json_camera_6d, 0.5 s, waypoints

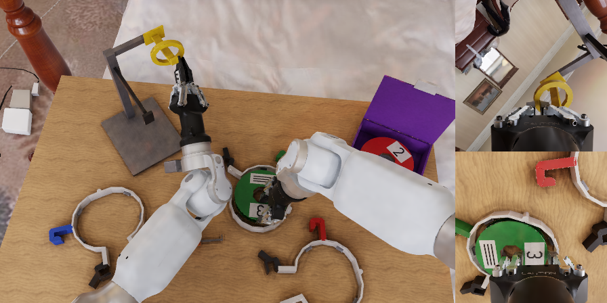R 74 138 1015, -30 41 86, -11 88 -46, 43. L -102 -198 970, -18 -98 11, -68 4 -73, 10. Camera 1076, 0 -48 -88
{"right": {"position": [0.074, 0.138, 1.015], "rotation": [0.947, 0.236, 0.220, -0.114, 0.883, -0.456], "gripper": 0.043}, "left": {"position": [-0.102, -0.198, 0.970], "rotation": [-0.713, 0.206, 0.670, -0.677, 0.043, -0.735], "gripper": 0.010}}

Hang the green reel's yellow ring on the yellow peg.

{"right": {"position": [0.072, 0.140, 1.016], "rotation": [0.946, 0.237, 0.222, -0.113, 0.881, -0.459], "gripper": 0.000}, "left": {"position": [-0.112, -0.209, 0.983], "rotation": [-0.713, 0.213, 0.668, -0.676, 0.043, -0.735], "gripper": 0.000}}
